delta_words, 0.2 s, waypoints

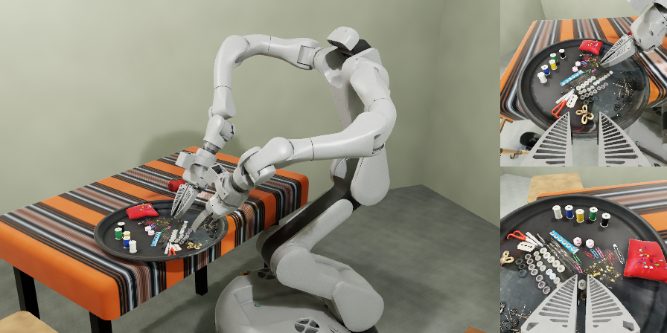R -253 785 1678, -45 81 -38, -65 0 76, 13. L -145 725 1470, -49 74 46, 69 0 73, 47. Camera 826, 0 34 94, 100 0 0

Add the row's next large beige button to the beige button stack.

R left 8 up 5 away 20 tipaway 0 close 3 L right 0 open 2
